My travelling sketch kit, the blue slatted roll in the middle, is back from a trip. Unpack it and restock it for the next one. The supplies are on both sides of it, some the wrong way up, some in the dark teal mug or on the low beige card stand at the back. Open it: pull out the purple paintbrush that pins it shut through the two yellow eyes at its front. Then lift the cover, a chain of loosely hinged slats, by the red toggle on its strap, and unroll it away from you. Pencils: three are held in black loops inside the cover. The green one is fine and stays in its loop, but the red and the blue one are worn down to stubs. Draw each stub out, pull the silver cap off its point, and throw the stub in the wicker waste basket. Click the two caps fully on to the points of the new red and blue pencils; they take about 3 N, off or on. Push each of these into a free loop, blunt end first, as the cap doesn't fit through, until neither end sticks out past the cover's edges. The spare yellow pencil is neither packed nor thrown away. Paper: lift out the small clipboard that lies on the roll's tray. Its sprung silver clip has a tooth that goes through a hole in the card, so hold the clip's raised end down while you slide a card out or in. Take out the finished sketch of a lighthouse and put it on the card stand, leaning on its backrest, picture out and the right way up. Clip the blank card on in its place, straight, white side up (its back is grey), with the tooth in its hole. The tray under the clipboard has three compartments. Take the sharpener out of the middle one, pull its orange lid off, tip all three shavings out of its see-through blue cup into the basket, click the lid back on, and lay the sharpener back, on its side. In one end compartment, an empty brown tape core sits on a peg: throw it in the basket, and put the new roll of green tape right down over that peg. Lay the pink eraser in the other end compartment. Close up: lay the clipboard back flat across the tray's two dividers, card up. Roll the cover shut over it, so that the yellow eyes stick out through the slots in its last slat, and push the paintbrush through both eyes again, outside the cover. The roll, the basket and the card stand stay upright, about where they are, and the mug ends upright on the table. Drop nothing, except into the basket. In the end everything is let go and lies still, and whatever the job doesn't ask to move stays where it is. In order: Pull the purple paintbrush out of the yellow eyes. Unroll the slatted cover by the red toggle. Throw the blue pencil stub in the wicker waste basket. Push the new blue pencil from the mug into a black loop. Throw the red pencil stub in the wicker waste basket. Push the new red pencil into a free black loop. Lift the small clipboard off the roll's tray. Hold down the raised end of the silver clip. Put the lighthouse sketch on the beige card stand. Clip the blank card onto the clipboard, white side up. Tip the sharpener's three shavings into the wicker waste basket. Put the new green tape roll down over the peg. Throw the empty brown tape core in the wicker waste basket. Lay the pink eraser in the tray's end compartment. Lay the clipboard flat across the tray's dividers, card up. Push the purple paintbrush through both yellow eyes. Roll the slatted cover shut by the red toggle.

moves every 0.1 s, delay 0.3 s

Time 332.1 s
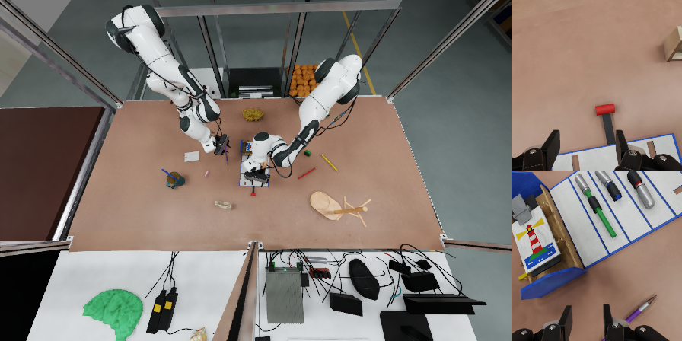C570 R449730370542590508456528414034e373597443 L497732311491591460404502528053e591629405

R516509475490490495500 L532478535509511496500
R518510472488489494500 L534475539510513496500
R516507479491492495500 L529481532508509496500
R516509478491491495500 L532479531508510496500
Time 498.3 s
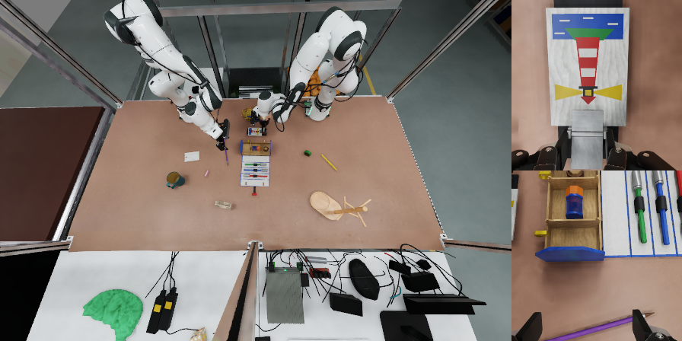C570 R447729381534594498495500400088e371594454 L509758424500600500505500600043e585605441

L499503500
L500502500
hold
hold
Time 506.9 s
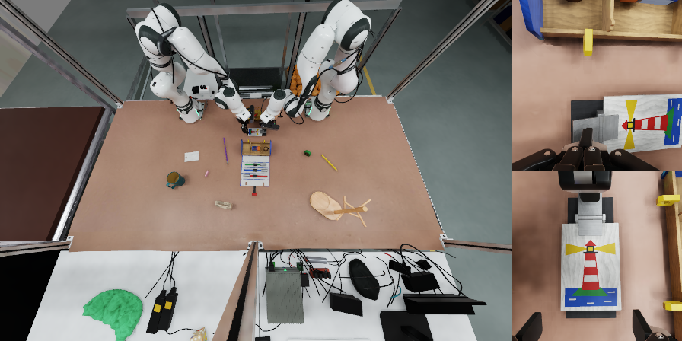C570 R480752426525597499496500400088e395602451 L511753424479598502402479503000e591600448

R516520497 L500507499
R516519497 L500508499
R515519497 L500509500
R515518498 L501510500
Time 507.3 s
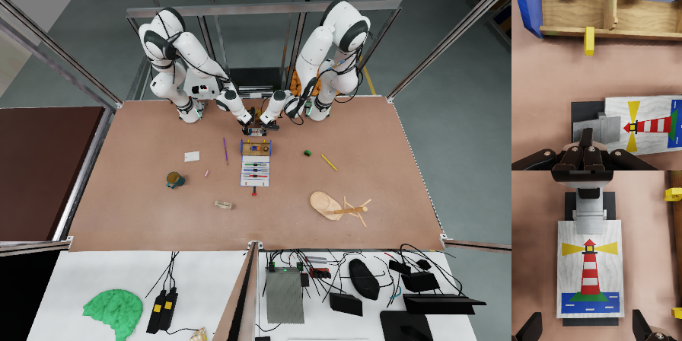C570 R481756426525597499496500400088e398605449 L511755424479598502402479503000e590601447

R514517498 L502512501
R514515498 L502510501
R514514497 L502508501
R514514497 L502507501
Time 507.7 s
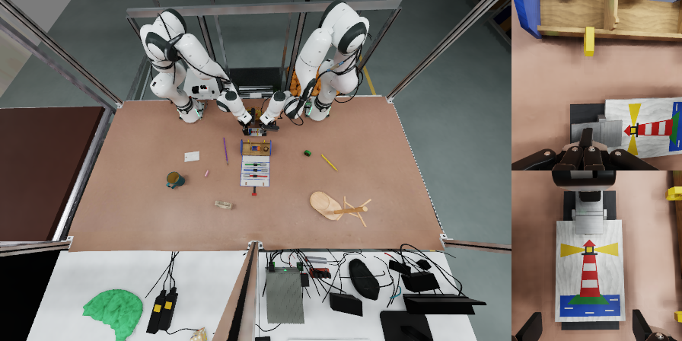C570 R481757426525597499496500400088e399605449 L511756424478598501402478503000e588602446

R513514497 L502506501
R510514498 L502505501
R506514499 L502505501
R502510499 L502504501
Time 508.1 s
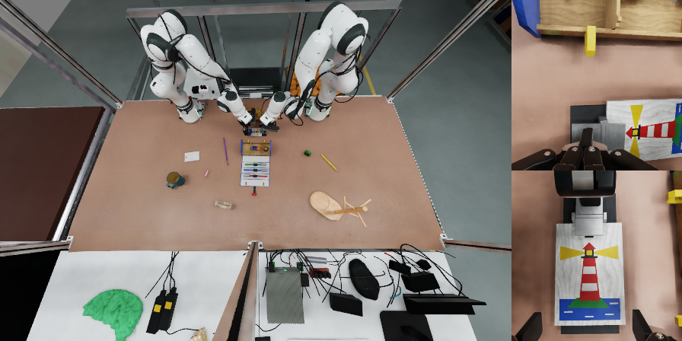C570 R483757426527596499496500400088e401606448 L511757424478598501402478503000e588603446

R500505499 L502503501
R498500499 L502503502
R498496499 L502503502
R498495500 L502503502
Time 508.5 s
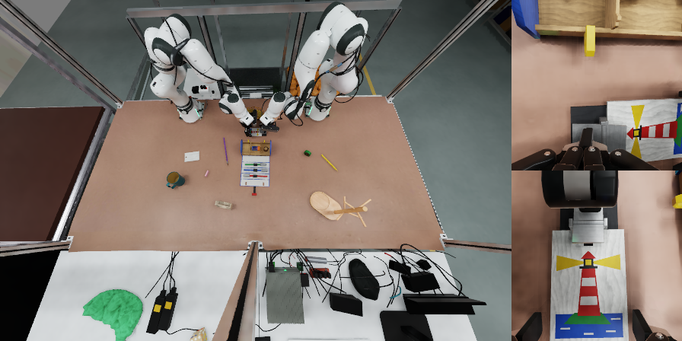C570 R485762426527596499496500400088e404609447 L511757424479598501402479504000e587603446

R498495500 L502503502
R497495501 L502503502
R497495501 L502503502
R497495500 L502503502
R497495500 L502503502
R497496500 L502503502
R496497501 L502503502
R495499502 L502503502
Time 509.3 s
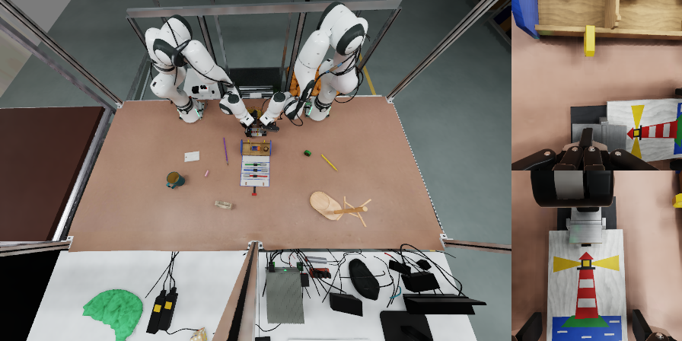C570 R485762425527596499496500400088e404609446 L511757424479598501402479504000e587603446

R494500502 L502503502
R495501502 L502503502
R497500501 L502503502
L502503502
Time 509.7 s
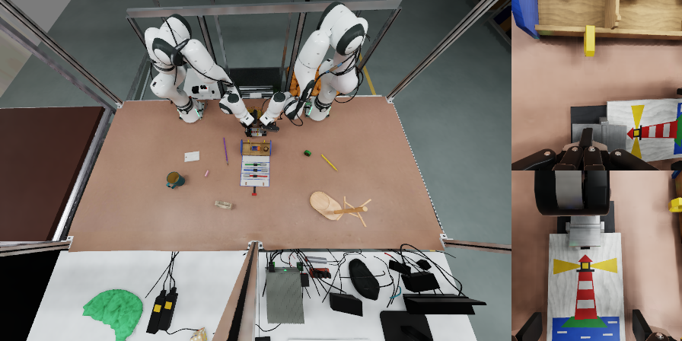C570 R485761425527596499496500400088e404609447 L511757424479598501402479504000e587603446

L502503502
L502503502
L502503502
L502503502
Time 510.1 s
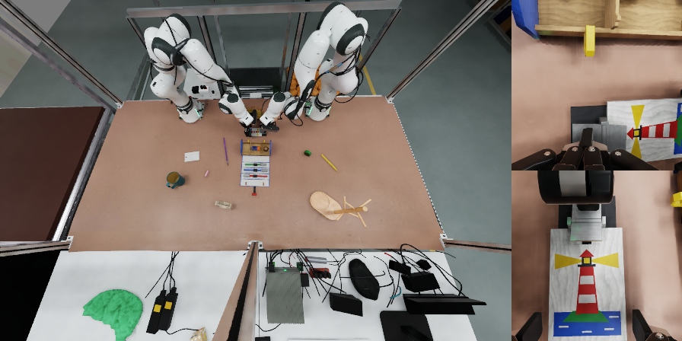C570 R484761425527596499496500400088e404609447 L511757424479598501402479504000e587603446

L502503502
R500501500500500501468 L502503502
R501501500500500501468 L502503502
R501500500500500500470 L502503502
R502500500500500500483 L502503502
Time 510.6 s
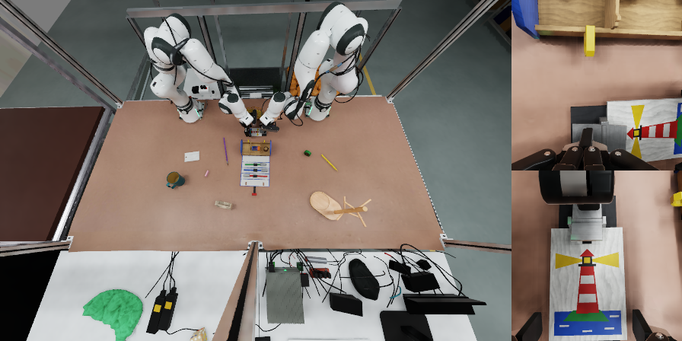C570 R484761425526596499496500400087e403608447 L511757424479598501402479504000e587603446

R502500500500500500483 L502503502
R502500500500500500483 L502503502
R502500500 L502503502
R502500500 L502503502
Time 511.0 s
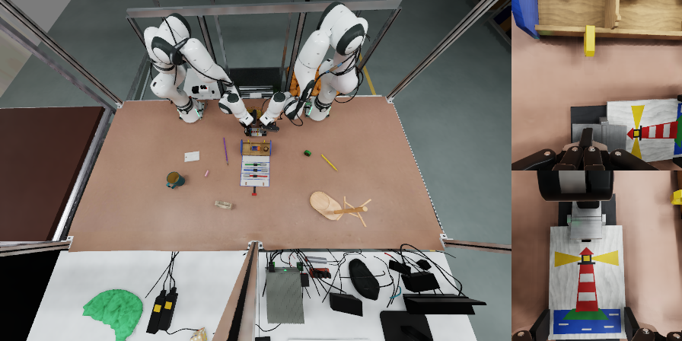C570 R484761426526597499496500400073e403608447 L511757424479598501402479504000e587603446

R502500499 L502503502
R502500499 L502503502
R497498500500500502490 L501503502
R492496500500500503490 L501503502
R487495501 L502503502
R484495502 L502503502
R480498501 L501503502
R475501501 L501503502
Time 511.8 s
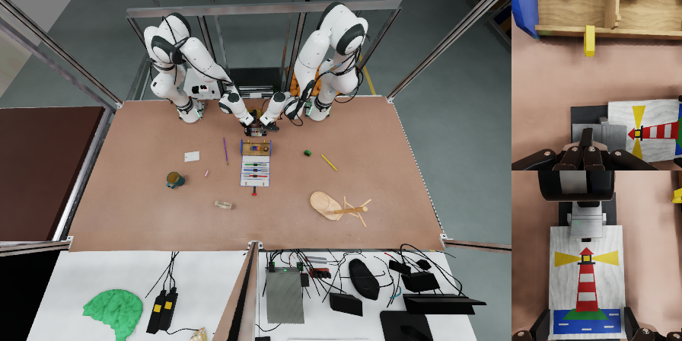C570 R483760425524597499496500400073e403608448 L511757424479598501402479504000e587603446

R476503501 L501503502
R479503499500500497490 L501503502
R485502500500499497490 L502503502
R488501499500499497490 L501503502
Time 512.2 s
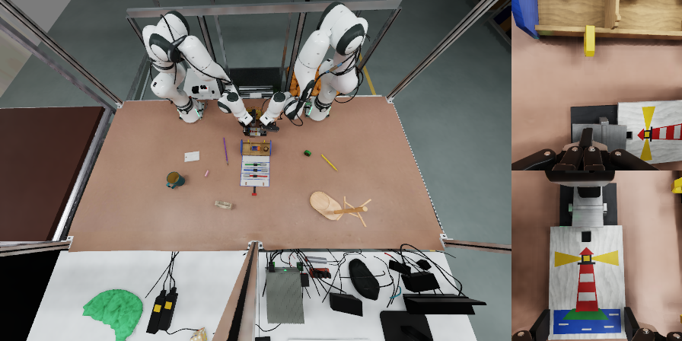C570 R479760426522597499495500400073e401607448 L511757424479598501402479504000e587603446

R490501499 L501503502
R492500499 L501503502
R492500499499498499516 L501497502
R492500499499498499516 L501491502
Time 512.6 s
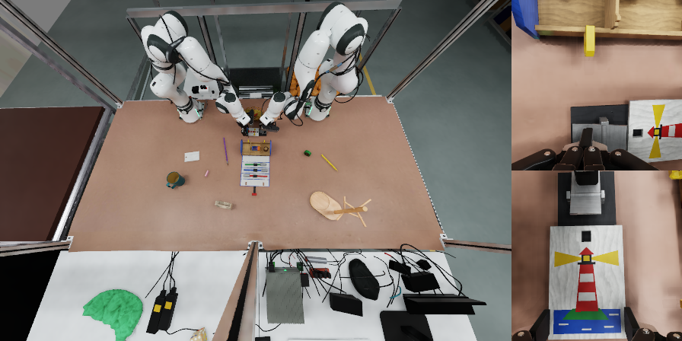C570 R478761426524597500494501400073e400606447 L511757424479598501402479504000e587603446

R493500500499498499516 L502481502
R495499500499499499507 L502471502
R499498500 L511462495499503498500
R501498500 L520455488498505497500
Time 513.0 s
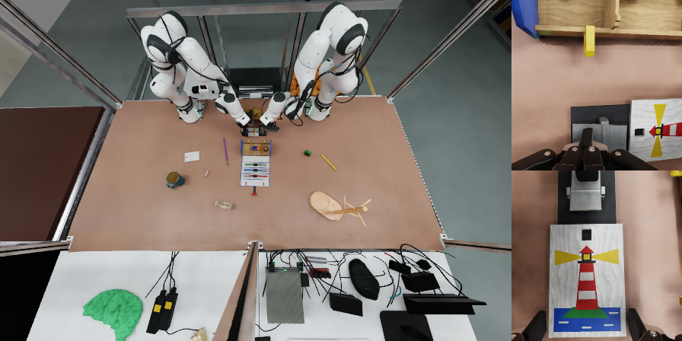C570 R476761426524597499496500400089e400606447 L511757424479598501402479505000e588602446

R502498500 L528454484498507496500
R502499500 L537458478497508495500
L545463475496510495500
L549468474495510494500
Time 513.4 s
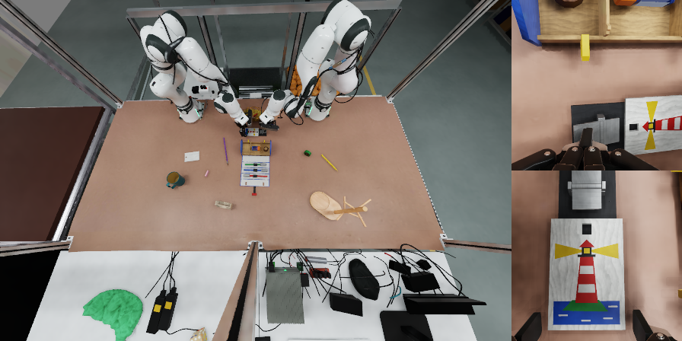C570 R475760426525597499496500400089e399606447 L512750421481598502402481509000e593599449

L542474481496508495500
R502493501 L542475482497508495500
R503485501 L542475481497509495500
R504477501 L546474478497510495500
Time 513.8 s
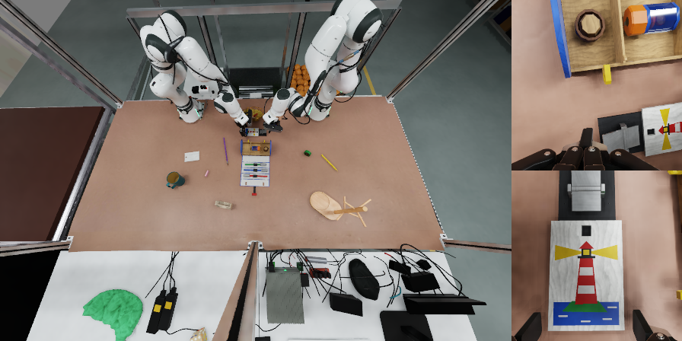C570 R475760426525597499496500400089e399606447 L522744413486599500403486519000e601596453

R503478502 L540476482497508496500
R505482502501500506500 L541475482498508496500
R507487503502501510500 L542474482498509495500
R512491502501501514500 L545473479499510494500
